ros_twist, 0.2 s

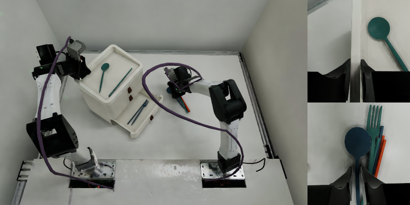R 419 -100 17, 43 27 -86, 53 -85 0, 12. L 392 335 267, 71 -48 -51, -55 -83 1, 16. Camera -182 37 964, 50 -1 -87, 0 -100 2

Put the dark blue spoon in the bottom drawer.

right_twist: {linear: {x: -0.001, y: -0.002, z: -0.001}, angular: {x: 0.00, y: -0.01, z: 0.01}}
right_gripper: {position: 0.010}
left_twist: {linear: {x: 0.000, y: 0.000, z: 0.000}, angular: {x: 0.00, y: 0.00, z: 0.00}}
left_gripper: {position: 0.000}
